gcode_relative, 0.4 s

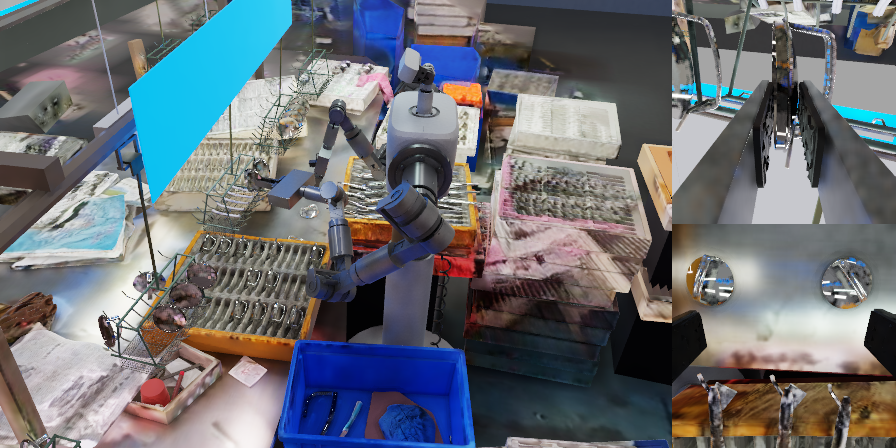R 392 -421 299, 25 1 -97, -1 -100 -2, 94. L 532 -91 494, 93 -37 -7, 36 93 -8, 13. Camera 36 1616 1520, 11 -82 -56, -99 -14 0

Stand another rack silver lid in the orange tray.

T2 G91 G1 X-26.4 Y0.7 Z30.2 A7.2 B5.5 C-0.6 S0.0
